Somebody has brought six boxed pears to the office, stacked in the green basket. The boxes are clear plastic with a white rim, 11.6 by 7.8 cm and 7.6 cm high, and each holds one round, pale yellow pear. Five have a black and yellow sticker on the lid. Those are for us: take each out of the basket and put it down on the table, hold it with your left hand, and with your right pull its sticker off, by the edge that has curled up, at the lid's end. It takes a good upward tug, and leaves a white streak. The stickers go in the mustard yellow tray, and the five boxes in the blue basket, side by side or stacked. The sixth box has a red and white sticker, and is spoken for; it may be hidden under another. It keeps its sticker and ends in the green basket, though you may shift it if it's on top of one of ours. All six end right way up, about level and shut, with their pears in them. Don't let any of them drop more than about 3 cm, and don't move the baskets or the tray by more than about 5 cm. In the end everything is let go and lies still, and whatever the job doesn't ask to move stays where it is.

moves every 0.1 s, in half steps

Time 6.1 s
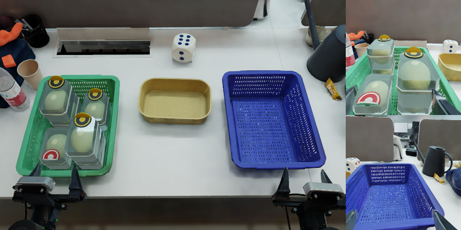C559 R580673317508500600600500492089 L426671320501500600600499499089

R483488506487498501500 L501492502488500500500
R465476512476498503500 L503484505479500501500
R438450521458496504500 L506472510463500501500
R423440528440498506500 L507470515449498501500
R417438529433498505500 L510474520436496502500
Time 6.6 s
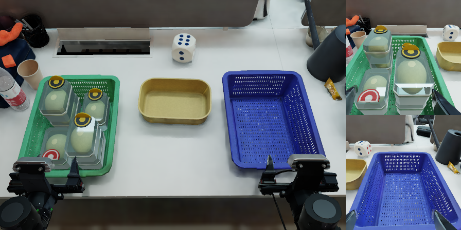C559 R566662322502531595600500498089 L428664323502527596600499498089

R418450526431500502500 L513482525426496501500
R437468515443500502500 L517496532423496500500
R456480505456502501500 L521506534423498500500
R474488499471500502500 L521514531429498503500
R480492498479500501500 L520514525438498502500
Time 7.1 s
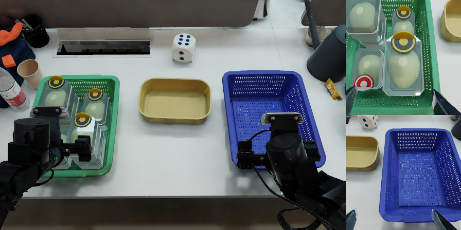C559 R553654326501564577600500499089 L433663334500576565600500500089

R490496495488500500500 L517510516453498500500
R495498496 L511508507464498498500
R500500496 L508504502475500501500
L504504500482500501500
L502502496491500501500
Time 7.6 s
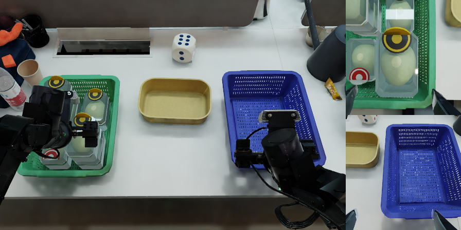C559 R552654326502566575600500498089 L435664337500589546600500501089

L500500496
L500500496
L500500496
L500498496
L500498496
hold
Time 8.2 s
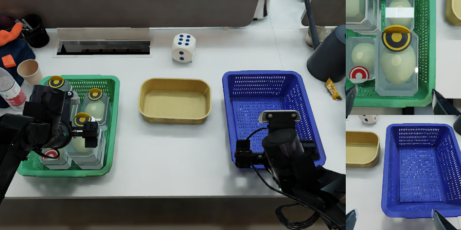C559 R552654326501566575600500498089 L435664337500589545600500501089

hold
hold
hold
L499514503509498499500
L500528504519498500500
L499548514529498501500
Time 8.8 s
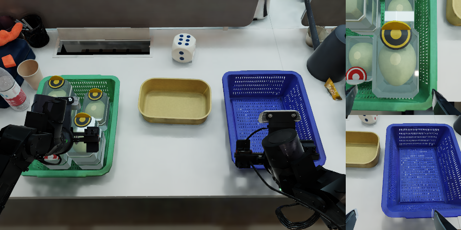C559 R552654325501566575600500499089 L435669336500586551600500501089

L499556526533498501500
L498552536529498501500
L499544538523498500500
L499536533516498500500
L499532529510498501500
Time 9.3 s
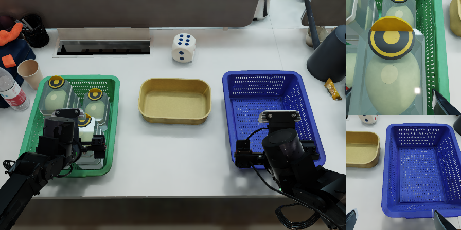C559 R552654325501566575600500499089 L436681341500577563600499502089

L497524525505498501500
L497518518
L497508511504500502475
L496506505503500501475
L499504503503502501486
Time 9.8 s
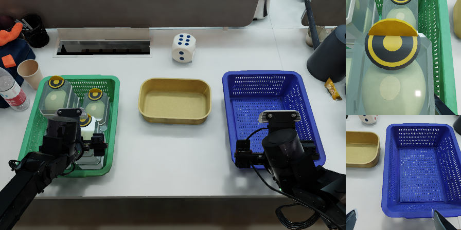C559 R552654325501566575600500499089 L435684344498576565600499503078

L501504502502502499486
L501504502500502500486
L501504502
L499504503
L499484503
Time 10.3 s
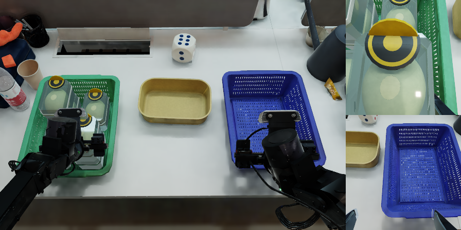C559 R552654325501566575600500499089 L435684344499576565600500502078

L501466502
L500460500
L499454505
L498464508507498500490
L500472507507498500490
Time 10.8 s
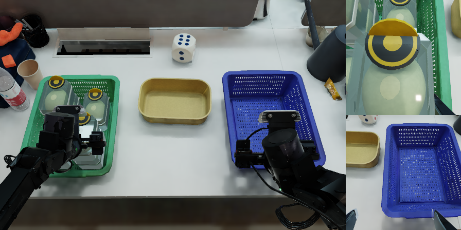C559 R552654325501566575600500499089 L435681343499578562600500502078

L500478507507498500490
L499476510509498499490
L497476511509498499490
L497476511509498499490
L497480511507498500490
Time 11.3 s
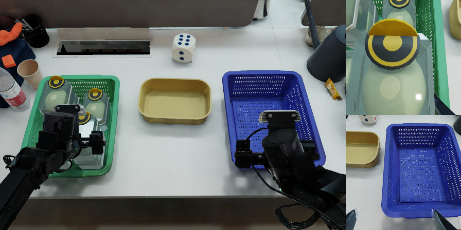C559 R552654325501566575600500499089 L435679343499577563600499502078

L498486508
L498494504
hold
hold
hold
hold
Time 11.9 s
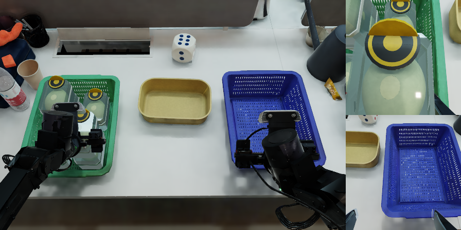C559 R552654325501566575600500499089 L435678344499576565600500502078

R490508511501490502460 L521490499
R480516524501478506460 L538482498500504500490
R460532543502460511460 L574472495499508498490
R446540554503448512469 L594470492497510499490
R429550564501434513481 L615472489496512500490
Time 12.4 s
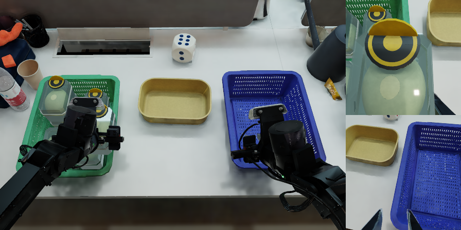C559 R545661333478567571597508523029 L451671344504575566600499495078

R419552568500426516493 L620478490497510502490
R415554563500420519500 L613502490497508502490
R414550559498420520500 L600522491497508502490
R410546552497420518500 L592558493498508504490
R410546545496422516500 L594582497499510503490
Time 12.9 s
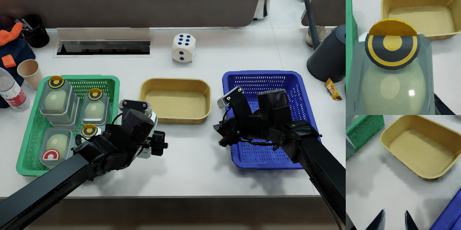C559 R526676349435565540566524571025 L479675342510576564599500484078

R418544531492430514500 L587602497501510502490
R430542519490436511500 L579612495501512502490
R445532505491450508500 L560600499501508502490
R457524495492462507500 L548586502503506501490
R471512494494474506500 L525564503
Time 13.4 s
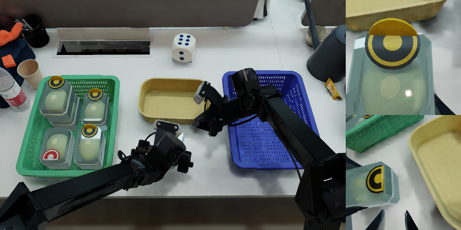C559 R513685355422562507533532589025 L496699341516577562597500475078

R480508494496482505500 L513552502
R488502491496490505500 L503538501
R492498491496494505500 L499530498
R496496493498496504500 L496518498
R496498493 L493510497
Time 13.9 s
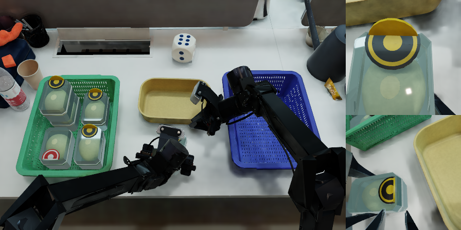C559 R511686355422562502528533590025 L497705342517575564597499476078

R496498493 L492512495
R496498493 L492512495
R497498495 L492512495
R498500497 L492510495
L492510495
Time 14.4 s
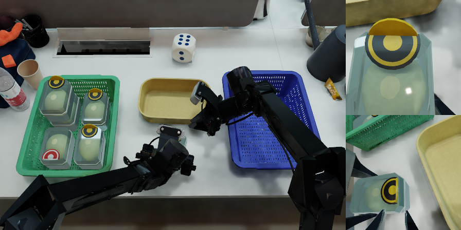C559 R511686355421561501527534590025 L497705342517575564597499476078

L492510495
L492510495
L492510495
L494508494
L494508494
L495508496
L495508496
L497508495
L497508495
R483510499 L497506495
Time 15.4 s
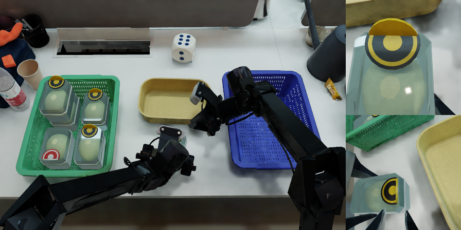C559 R511686355421561501527534590025 L497705342516575564597500476078

R467520499500498500500 L500504496
R456530501 L500504496
R458532504500498500500 L500504496
R466530506 L500504496
R472528508 L498504497
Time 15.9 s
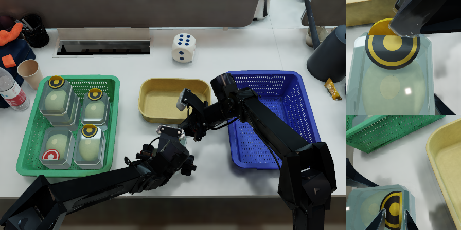C559 R501692353420560497523535591025 L497705342516575564597500476078

R480520510 L500504496
R486520508 L500504496
R495512508502504496476 L500504496
R501506509502504496476 L500504496
R502504508503504498490 L500504496
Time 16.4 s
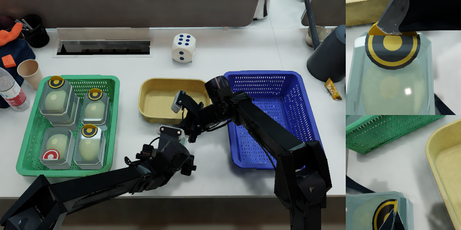C559 R498695354420560498524534591002 L497705342515575564597500477078

L501504497
L501502497
L501502497
L501502497
L501504497
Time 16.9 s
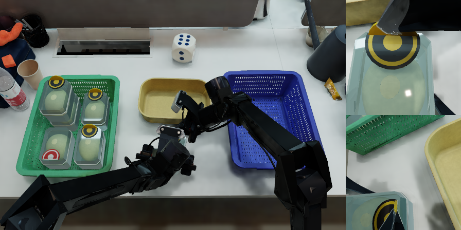C559 R498695354420560499524535591002 L497705342515575564597500477078

R504486502 L501502497
R504472502 L501502497
R510458501
R515446502
R514446501
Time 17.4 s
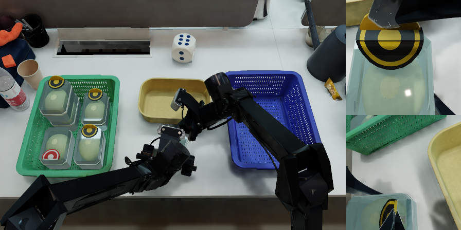C559 R499690354421562498525535590002 L498705342516575564597500476078

R519460507
R508478502
R499486498
R497488499
R497488499
R498488501
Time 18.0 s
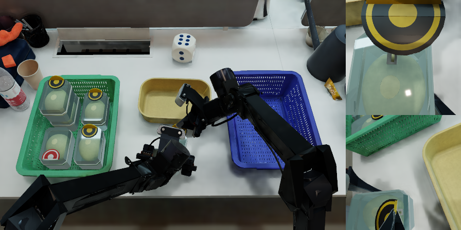C559 R501688355421562500526534590002 L498705342516575564597500476078

R497488499
R499492498
hold
hold
hold
hold
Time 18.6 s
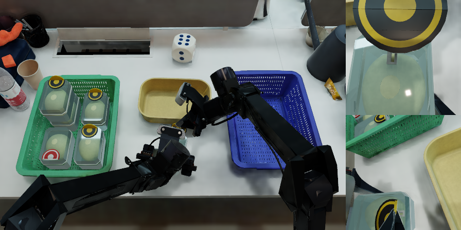C559 R501686354420560499525534591002 L498705342516575564597500476078

R511502519503504493499 L498500501500500500514
R520502537506508487499 L500500500500500500512
R536514572512516474499 L501498502502500499508
R550532594513522464499 L512476516509498492500
R549552601510524459499 L511458507509498492500
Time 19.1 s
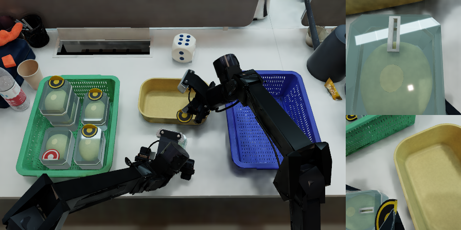C559 R507686369430570512537521590002 L496707340514578561597502475088

R543566598508524455499 L505444492509498495500
R527582575503520463499 L500430477505498497500
R514590557500516469499 L494428466
R503580536498510480499 L481430472
R498566520499508487499 L471436483
